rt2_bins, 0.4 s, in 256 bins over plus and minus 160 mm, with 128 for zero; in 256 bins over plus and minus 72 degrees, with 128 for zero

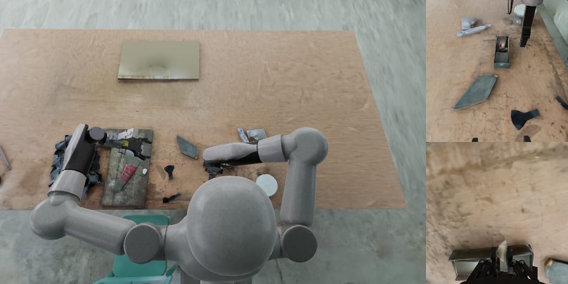R 292 9 83, -1 0 -100, 19 98 0, 15. L 392 328 160, 0 -70 -71, -100 1 0, 69. Camera 55 36 1179, 34 -2 -94, -2 -100 2

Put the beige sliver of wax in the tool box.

0 180 141 120 128 128 140 255 128 128 128 128 128 128 0
